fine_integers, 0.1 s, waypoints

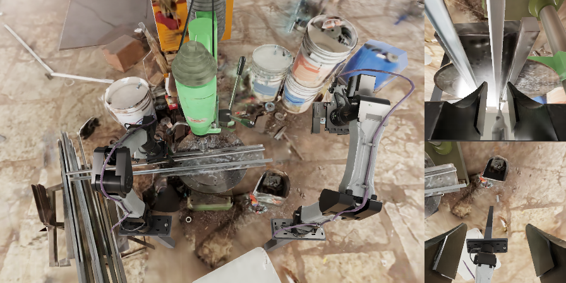R 274 -359 320, 49 -2 -87, -3 -100 0, 87. L 291 234 56, 3 -20 -98, 99 16 0, 29. Camera -182 15 1000, 51 3 -86, 3 -100 -2
27358,-35901,32020,30290,-396,7969,8700,29060,23424,5620,19331,22702,-1927,2880

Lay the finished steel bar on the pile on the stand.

27350,-35890,32032,30293,-393,7974,8700,28754,22681,5600,19217,22550,-2338,2910
